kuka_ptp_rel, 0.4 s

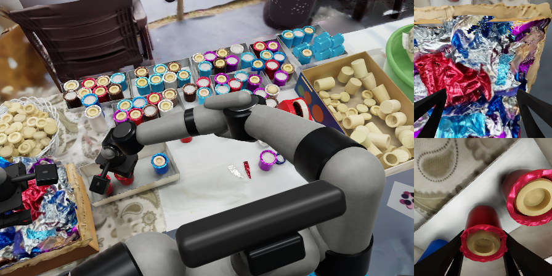R joints -60 -12 -83 -68 -18 23 -72, 391 187 53, -2 0 -100, 64 77 -2, 44. L joints -82 97 -86 -112 3 7 -67, 301 401 208, 0 -1 -100, -100 -5 0, 88. Camera -73 86 900, 50 -18 -85, -33 -94 0

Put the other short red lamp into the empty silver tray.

R: PTP_REL {A1 0.46, A2 -0.31, A3 -0.34, A4 0.51, A5 -0.24, A6 -0.02, A7 0.32}
R: GRIP(60.6)
L: GRIP(90.0)
